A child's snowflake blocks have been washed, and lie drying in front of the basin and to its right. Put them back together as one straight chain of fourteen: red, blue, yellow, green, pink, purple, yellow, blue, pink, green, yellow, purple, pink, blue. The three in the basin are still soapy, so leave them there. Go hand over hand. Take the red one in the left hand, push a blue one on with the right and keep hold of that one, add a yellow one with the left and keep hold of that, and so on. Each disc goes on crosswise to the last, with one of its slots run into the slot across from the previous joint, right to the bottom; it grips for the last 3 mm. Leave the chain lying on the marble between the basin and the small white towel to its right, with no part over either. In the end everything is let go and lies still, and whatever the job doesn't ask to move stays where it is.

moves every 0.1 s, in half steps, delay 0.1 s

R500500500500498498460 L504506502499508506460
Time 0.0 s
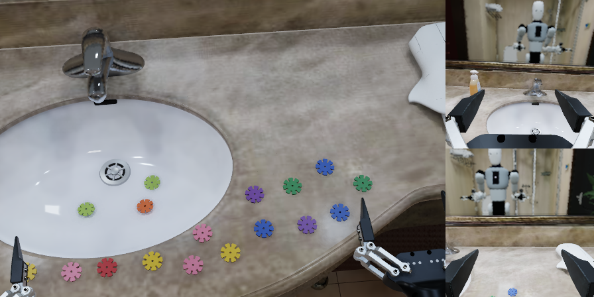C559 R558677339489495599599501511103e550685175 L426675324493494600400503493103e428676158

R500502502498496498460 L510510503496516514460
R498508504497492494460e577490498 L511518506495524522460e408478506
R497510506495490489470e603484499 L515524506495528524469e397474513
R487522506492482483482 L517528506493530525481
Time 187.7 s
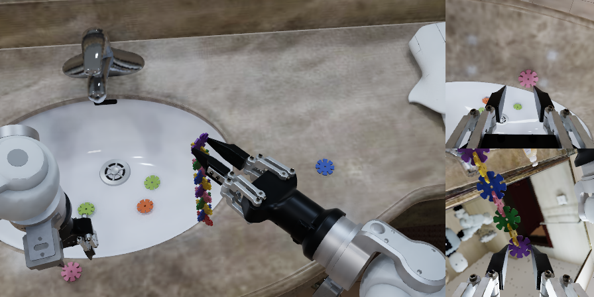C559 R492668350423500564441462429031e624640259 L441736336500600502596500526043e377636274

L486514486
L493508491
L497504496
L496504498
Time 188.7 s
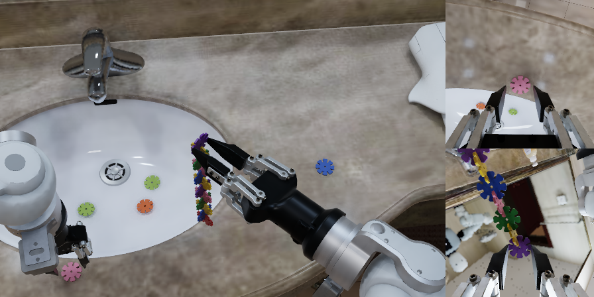C559 R492668350423500564441463429031e624641259 L440738335499600500596501526043e376636273

L500510498
L502508500e505486511
L502504500e505484511
hold
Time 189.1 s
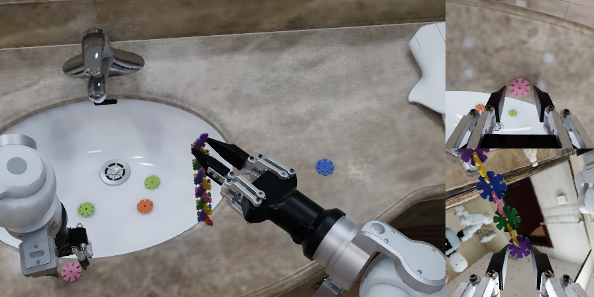C559 R492668350423500564441463429031e624641259 L440739335499600500597501526044e376636274

hold
hold
hold
L500502500500500502474
L500502500500500502474
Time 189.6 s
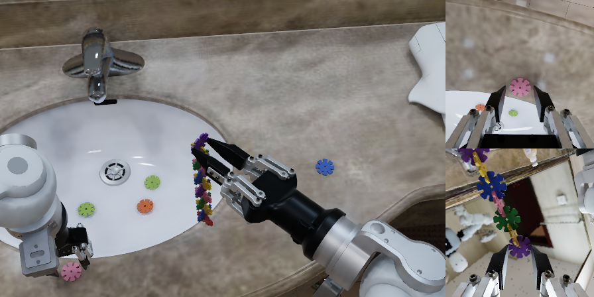C559 R492668350423500564441463429031e624641259 L439739335499600500597501526041e377635274

L502502500500500500481
L502502498500500500488
L502502498500500500488
L500502498500500500488
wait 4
L500490498502502498490
L500478498506504497490
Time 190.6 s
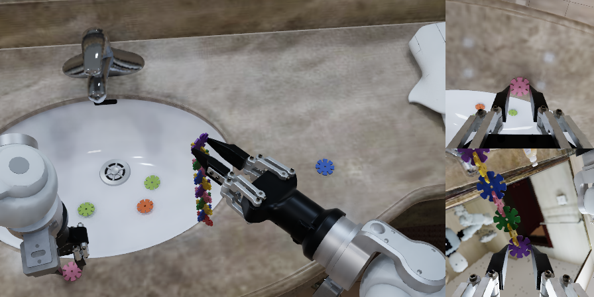C559 R492668350423500564441463429031e624641259 L439739335499600501597501526031e375634272

L506446503521508493490
L513420508532510486490
L524408505537512483490
L532410504536512485490
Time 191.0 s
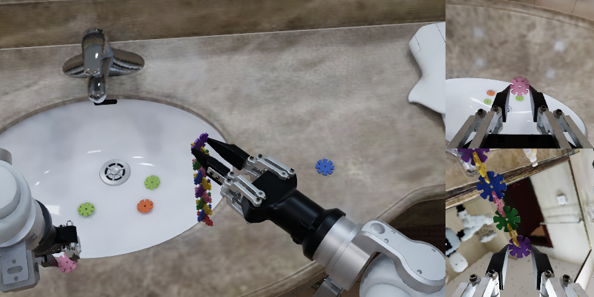C559 R492668350423500564441463429031e624641259 L440727336507598520597489519031e368631262

L538410503536512485490
L540410505536512485490
L542412505534512484490
L544414504534512484490
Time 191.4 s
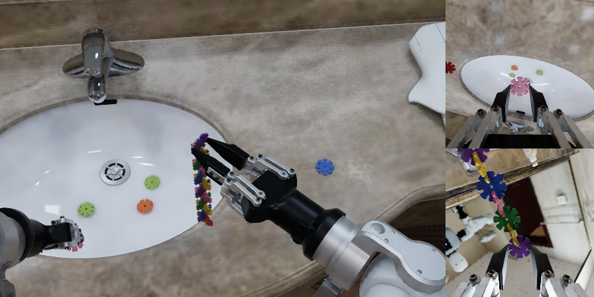C559 R492668350423500564441463429031e624641259 L447709338520588543596475507031e361627249

L542416505536512485490
L544418504534512484490
L544418504534512484490
L542416505536512485490e491506457
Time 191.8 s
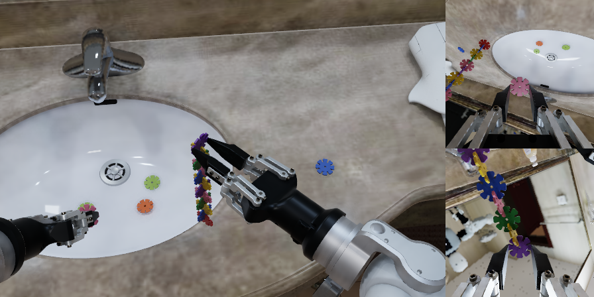C559 R492668350423500564441463429031e624641259 L456692341534571562593464491031e357626239

L540420505534510486490e493506463
L542420505534510486490
L542418505534512484490
L540420505534510484490
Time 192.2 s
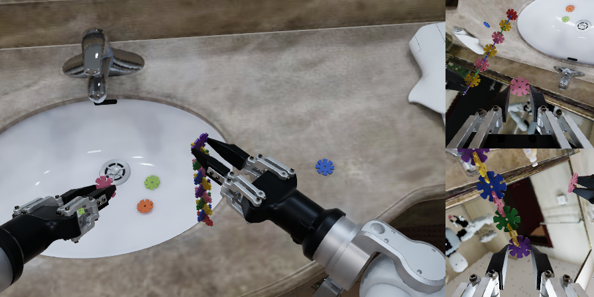C559 R492668350423500564441463429031e624641259 L464675342546549574587459473031e356626233

L543424510534510486490
L549430508534512486490
L558438516534510484490
L562450520532510484490
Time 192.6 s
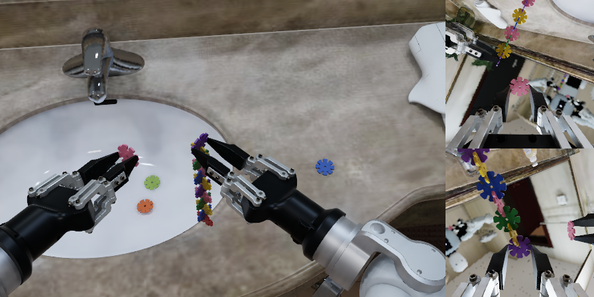C559 R492668350423500564441463429031e624641259 L475659345556523580580459456031e357629235

L564472522528510487490
L551492525524506489490e526556548
L542502521517504490490e525554540
L524502517511502493490
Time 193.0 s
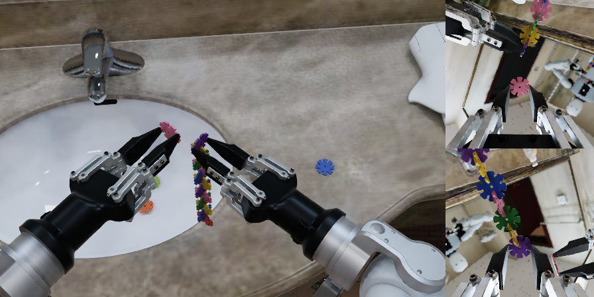C559 R492668350423500564441463429031e624641259 L486655348562505579574462444031e361636244

L516504514506500499490
L515510512
L515514510
L511510509
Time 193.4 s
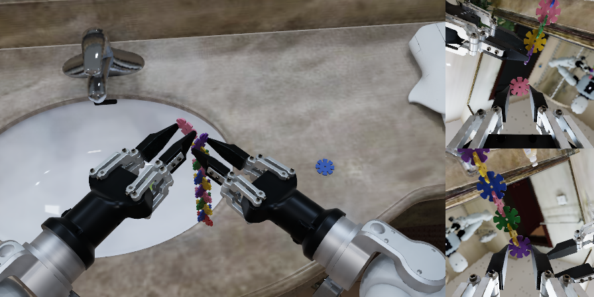C559 R492668350423500564441463429031e624641259 L490658350563501578573463442031e364641249

L509508509
L509508507
L509508507
L507508507
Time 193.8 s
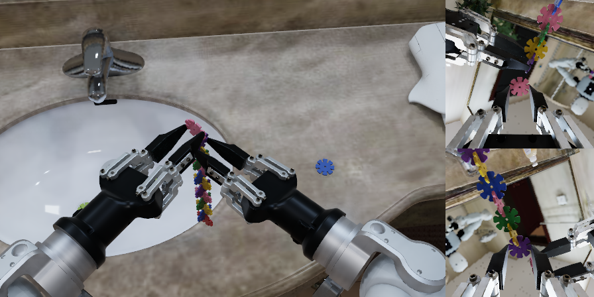C559 R492668350423500564441463429031e624641259 L493660351563501578573463442031e365643251

L503504506
L499500504
L499498504
L499498504
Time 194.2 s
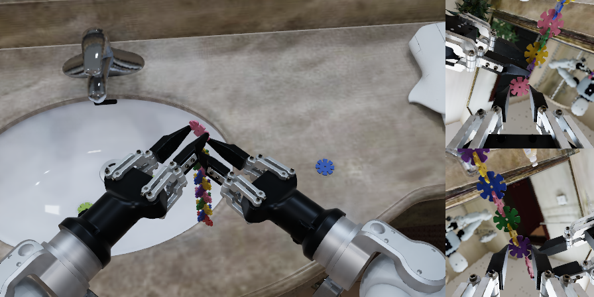C559 R492668350423500564441463429031e624641259 L493661352562501578573463442031e366644252

L500496502
L498496502
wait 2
L500500502502502498490
L500504502504502497490
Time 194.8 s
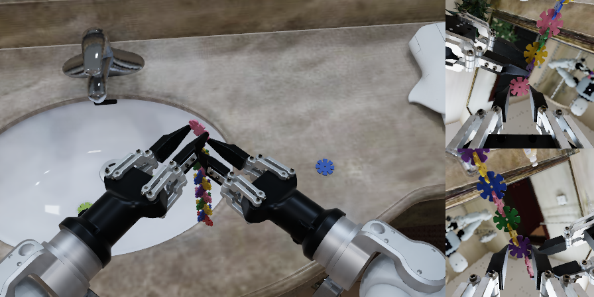C559 R492668350423500564441463429031e624641259 L493660352563500578572463442031e366644252

L498516504
L500522500
R500498500 L500522500
R500494500500500502490 L500520500498500502490
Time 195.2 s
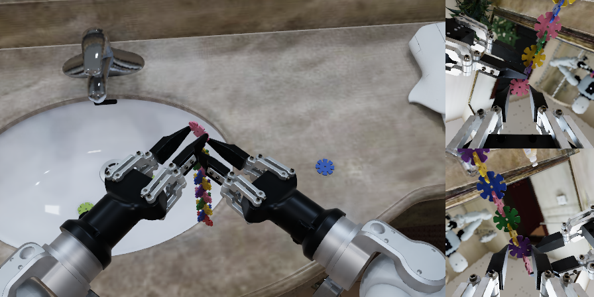C559 R492668350423500564441463429031e624641259 L493662352563498578572463441031e366645252

R500492500 L498516500
R500488500502500502490 L498518498498500504490
R500482500503500504490 L498524498495500505490
R500480500 L496526498494500503490e499510490
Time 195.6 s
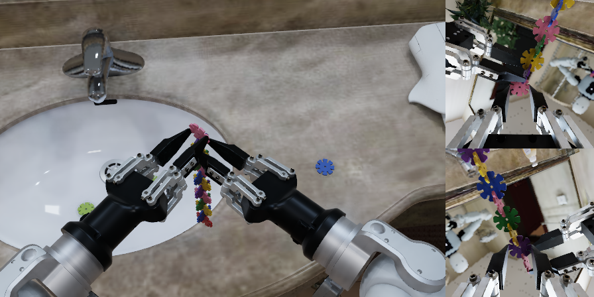C559 R492668350423500564441462429031e624641259 L493663352563499578572463441031e367646252

R498482500 L496522499e499510490
R498482500 L496520499
R500484500 L498520500
R500484500 L498520500
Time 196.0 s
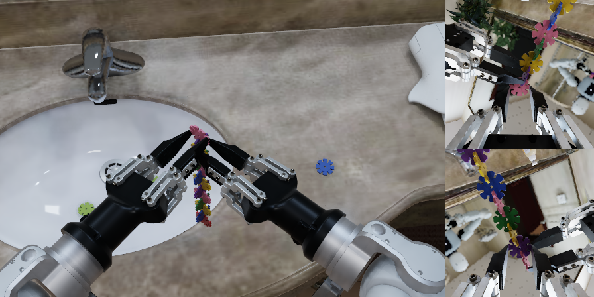C559 R492667350423500564441462429031e624641259 L493664352563499578572463441031e367647251

R498484502 L496520499
R498482502 L496520499
R498484502 L496520499
R498486500 L496522499
R498488500 L496524499
R498490500 L496524499
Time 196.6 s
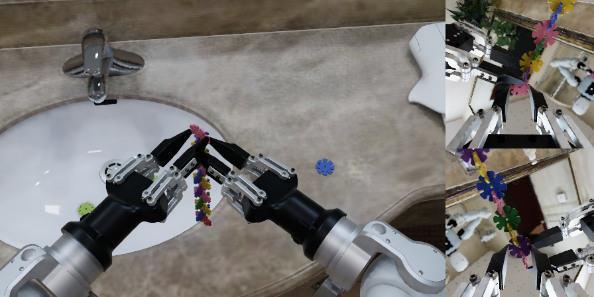C559 R492667350423499564441462429031e624640258 L493663352563498578572463441031e367647251

R498492500 L496526499496500503490
R498494500 L496526499495500505490
R500496500 L496528499495500505490
L496530499493500505490
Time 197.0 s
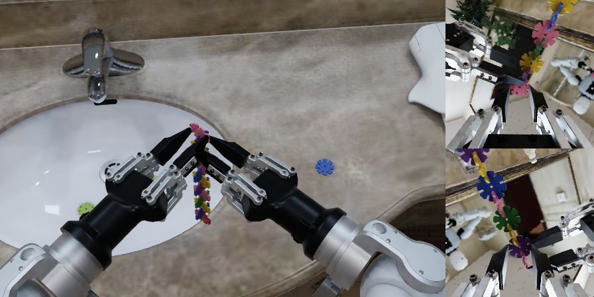C559 R492666350423499564441462429031e624640258 L493662352563498577572463441031e367647251

L496530499494500503490
L496530499494500503490
R500510500498500498504 L498520500496500501490
R498520500497500496500 L498510502498498500490
